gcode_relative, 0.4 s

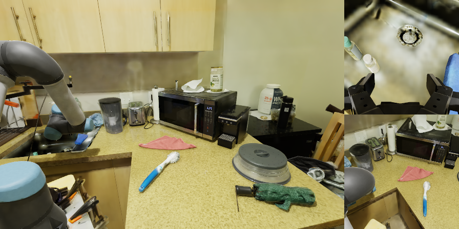R 678 -168 69, 60 3 -80, 5 -100 0, 72. Camera -520 -94 542, 71 -62 -33, -66 -75 -2

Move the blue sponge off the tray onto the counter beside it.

G91 G1 X-22.4 Y-30.4 Z6.4 A-0.4 B-0.4 C-11.8 S72.5
